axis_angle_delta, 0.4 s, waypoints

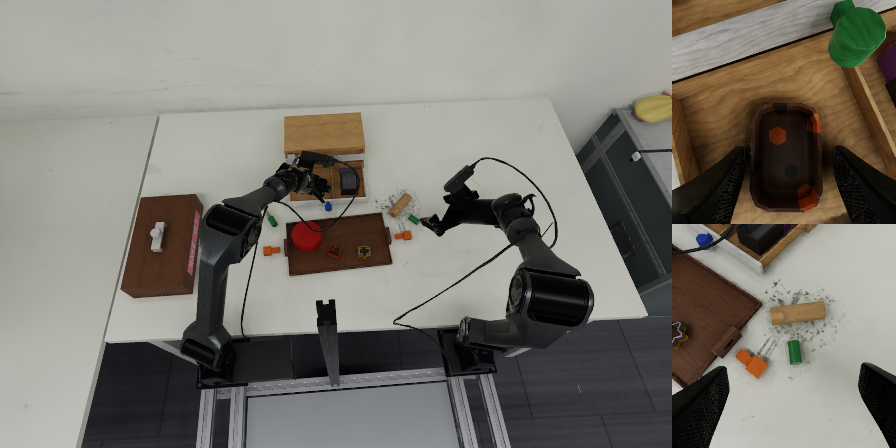R 315 -251 135, 50 44 -75, 66 -75 0, 89. L 489 76 21, 48 -16 -86, -33 -94 0, 61. Camera -171 18 954, 49 -1 -87, -5 -100 -1

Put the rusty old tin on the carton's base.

right position: 0.0 0.0 0.0; gripper: 9.0
left position: 0.6 -0.3 0.5; rotation: -0.40 -0.92 0.02 1.4; gripper: 6.0
